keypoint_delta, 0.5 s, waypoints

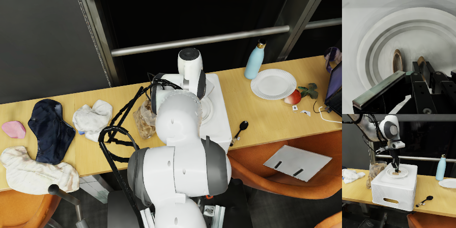R 102 1011 572, 11 99 -1, -12 3 99, 13. Camera 1188, 0 89 46, 100 0 0

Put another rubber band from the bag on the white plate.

R500500510501501489497500519
